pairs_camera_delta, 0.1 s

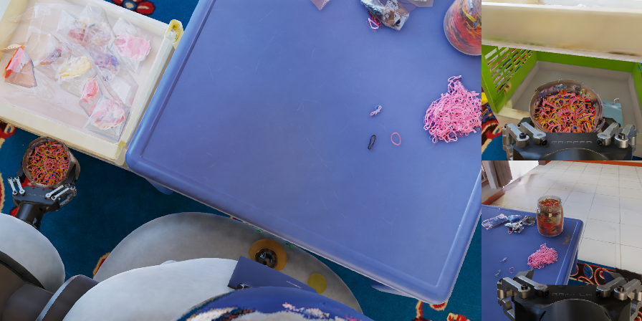R 414 108 800, 13 -70 70, 99 15 -3, 104. L -393 3 1255, 12 -74 67, 99 14 -2, 91. Camera 1391, 0 -16 -99

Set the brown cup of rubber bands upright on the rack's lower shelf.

L: position x=+2 y=-7 z=+2 rotation rx=+0.0 ry=+0.2 rz=+0.1 grip=-41
